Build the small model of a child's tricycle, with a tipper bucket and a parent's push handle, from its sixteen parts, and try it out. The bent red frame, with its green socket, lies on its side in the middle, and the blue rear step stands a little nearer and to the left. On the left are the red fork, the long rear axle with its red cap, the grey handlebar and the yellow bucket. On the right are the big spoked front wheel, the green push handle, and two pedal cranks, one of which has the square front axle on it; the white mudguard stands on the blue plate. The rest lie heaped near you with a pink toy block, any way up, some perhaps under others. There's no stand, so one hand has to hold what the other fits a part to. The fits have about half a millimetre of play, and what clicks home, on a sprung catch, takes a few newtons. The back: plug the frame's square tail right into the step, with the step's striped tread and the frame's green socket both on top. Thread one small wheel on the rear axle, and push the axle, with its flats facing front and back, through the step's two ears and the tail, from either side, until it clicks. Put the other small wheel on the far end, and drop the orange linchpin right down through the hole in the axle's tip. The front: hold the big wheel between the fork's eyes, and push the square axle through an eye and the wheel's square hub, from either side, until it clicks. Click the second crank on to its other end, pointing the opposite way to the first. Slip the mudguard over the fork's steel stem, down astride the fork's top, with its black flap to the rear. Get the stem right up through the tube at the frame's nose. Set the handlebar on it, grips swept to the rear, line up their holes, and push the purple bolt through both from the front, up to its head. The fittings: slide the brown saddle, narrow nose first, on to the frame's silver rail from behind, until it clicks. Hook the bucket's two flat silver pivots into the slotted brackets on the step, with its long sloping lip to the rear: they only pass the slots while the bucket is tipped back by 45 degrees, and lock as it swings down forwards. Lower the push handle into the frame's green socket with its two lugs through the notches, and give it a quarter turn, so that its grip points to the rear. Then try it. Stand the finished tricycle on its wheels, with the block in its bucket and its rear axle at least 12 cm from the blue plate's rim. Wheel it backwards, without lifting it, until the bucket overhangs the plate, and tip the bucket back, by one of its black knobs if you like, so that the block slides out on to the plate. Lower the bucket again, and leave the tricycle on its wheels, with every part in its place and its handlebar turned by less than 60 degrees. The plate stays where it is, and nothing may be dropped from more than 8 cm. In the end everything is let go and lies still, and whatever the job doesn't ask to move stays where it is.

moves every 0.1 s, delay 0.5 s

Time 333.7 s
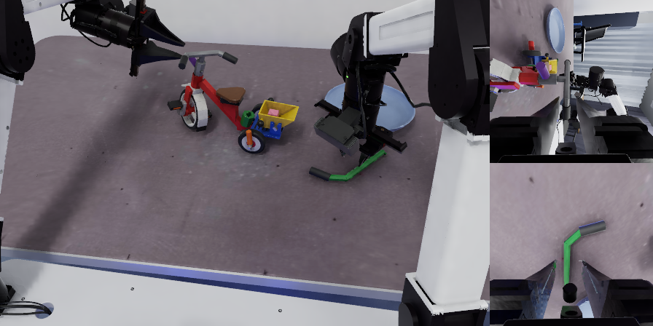C541 R547625396508599510433497575035 L468589432594528480527404494024

R501516502
R501512503
R501510503
R501509503
R500509502
R500508502
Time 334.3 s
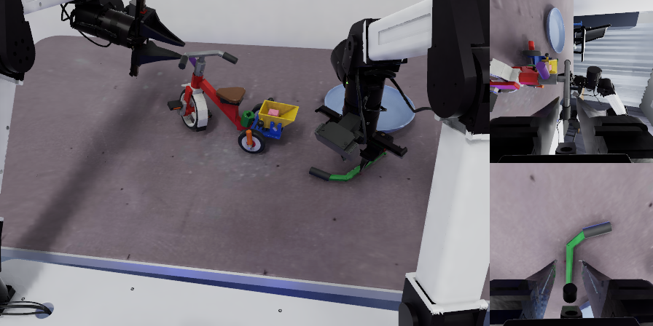C541 R548629396508599510433498575035 L468589432594528480527404494024

R500508502
R500508502
R500505501
R500503501
hold
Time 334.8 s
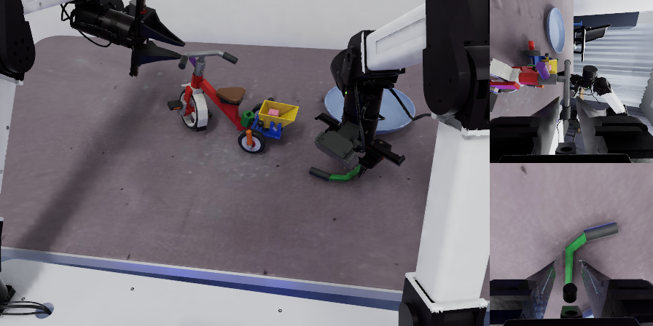C541 R548633397508599510433498575035 L468589432594528480527404494024

hold
hold
hold
R500501500499500500465
R500500500499500500465
